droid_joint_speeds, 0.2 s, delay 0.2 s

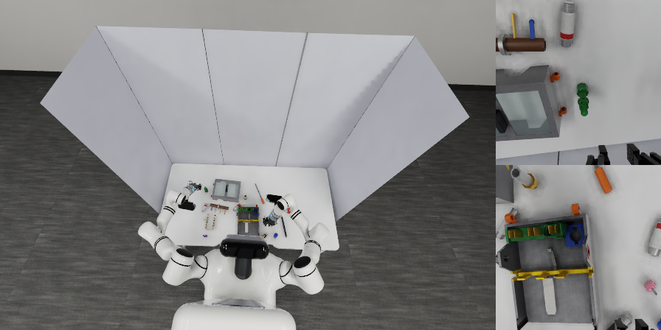R joints 41 101 -116 -74 59 87 40, 299 -130 109, -9 18 -98, 0 -98 -18, 18. L joints -31 -81 113 70 -50 -45 166, 514 341 165, 59 -6 -80, 10 99 1, 28. Camera -82 -11 1504, 50 2 -87, 6 -100 1

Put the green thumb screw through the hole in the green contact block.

[0.00, 0.00, 0.00, 0.00, 0.00, 0.00, 0.00, 0.71, -0.06, -0.18, 0.03, -0.25, 0.06, 0.21, 0.04, 0.53]
